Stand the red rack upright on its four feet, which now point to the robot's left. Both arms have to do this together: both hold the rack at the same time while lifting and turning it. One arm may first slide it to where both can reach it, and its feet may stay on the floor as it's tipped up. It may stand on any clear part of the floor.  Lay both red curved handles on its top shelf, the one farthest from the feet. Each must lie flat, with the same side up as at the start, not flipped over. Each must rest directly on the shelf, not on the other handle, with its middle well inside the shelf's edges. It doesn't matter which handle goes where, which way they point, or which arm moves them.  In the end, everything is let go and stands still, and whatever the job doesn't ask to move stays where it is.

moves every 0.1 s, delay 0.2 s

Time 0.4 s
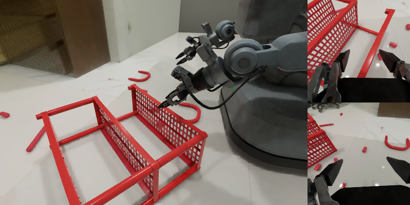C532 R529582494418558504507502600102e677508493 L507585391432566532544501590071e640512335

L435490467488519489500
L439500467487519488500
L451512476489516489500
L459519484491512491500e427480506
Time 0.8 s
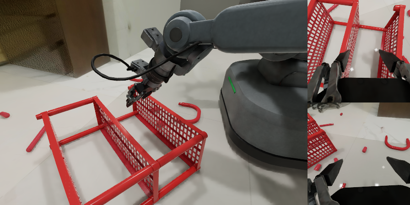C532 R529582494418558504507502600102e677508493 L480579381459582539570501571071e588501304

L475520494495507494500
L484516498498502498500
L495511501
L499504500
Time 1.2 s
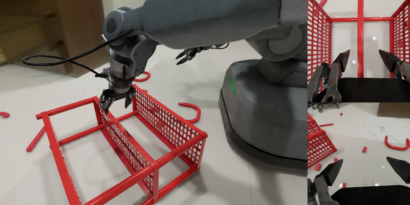C532 R529582494418558504507502600102e677508493 L467585376473589536580500560071e561492303

hold
hold
hold
L498505502500500500481
L497510503500500500481
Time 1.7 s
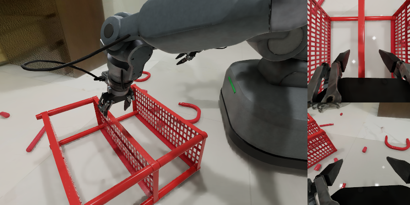C532 R529582494418558504507502600102e677508493 L466587376474590536580500560071e560493304

L496519506500500500487
L493526507
L493525507e487508510
L494521505e487503508
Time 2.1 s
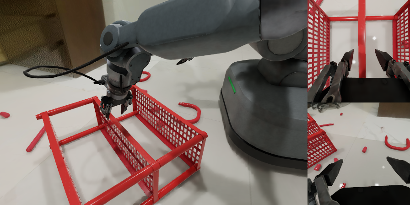C532 R529582494418558504507502600102e677508493 L464592378474590536581500559053e558496306

L495515501
L498512503
L498506501
L499502500
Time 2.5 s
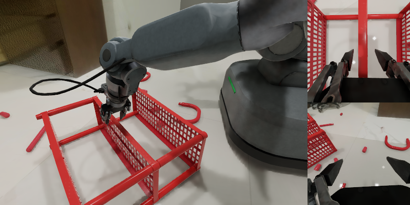C532 R529582494418558504507502600102e677508493 L462600380474590536580500559053e555499310

hold
hold
hold
L499500499500500500460
L500500499500500500460
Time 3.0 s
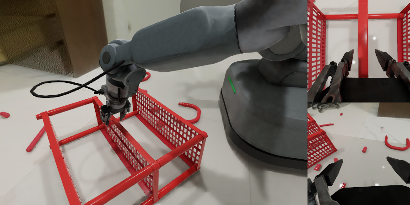C532 R529582494418558504507502600102e677508493 L462600381474590536580500560053e554500310

L500500500500500500460
L500500500500500500478
L500500501500500500481e494492498
L501500501500500500481e493490497
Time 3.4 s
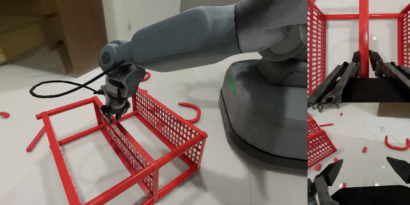C532 R529582494418558504507502600102e677508493 L462600380474590536580500560020e554499310

L502499499500501500481
L502497499
L499497498501498501490
L495497499501496501490
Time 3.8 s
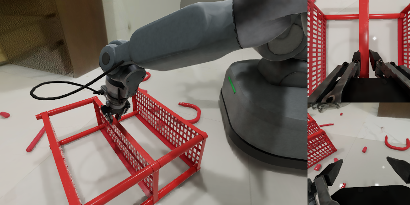C532 R529582494418558504507502600102e677508493 L462600380474590536580500560020e553497309

L488497499501493501490
L483497498501490500490e494500503
L479497496501487500490e492500504
L478498494500485500490
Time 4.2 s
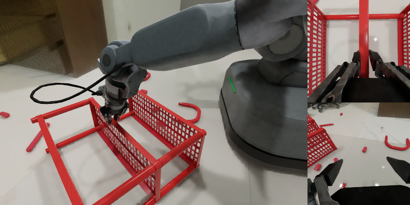C532 R529582494418558504507502600102e677508493 L460600379471589534575500566020e553497309

L480498495500487501490
L482497496500489501490
L485498497500491500490e492498503
L488497498501494501490e490493501
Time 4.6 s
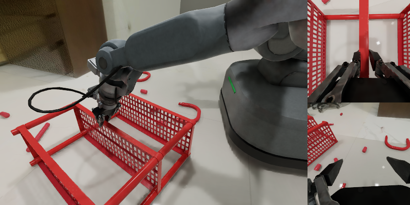C532 R529582494418558504507502600102e677508493 L453600376465589528563500578020e551499312

L494498498
L498499499
L499498501
L498498501
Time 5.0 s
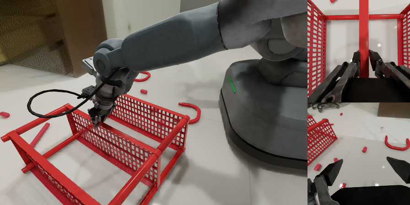C532 R529582494418558504507502600102e677508493 L449600375462589525556500583020e549498312

L498498501
L498498501
L498498501
L498498501
L498498501
L499498501
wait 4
R497500493502496501469 L498499500500499500490
R495500486503493501469 L496499499500497500490
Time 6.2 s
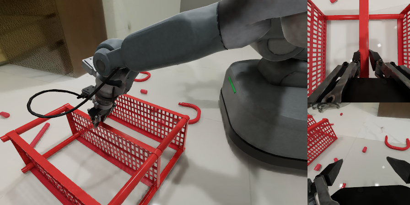C532 R529582494418558504507502600102e677508493 L449600375462589525555500583020e549498312

R490500471505487502477 L493500498500495500490
R487500461507482503494e486508530 L492501497500494500490e490494502
R483500450509477504500e478512536 L490501495500493499490e488492502
R481500444511473505500 L488500493499492500490
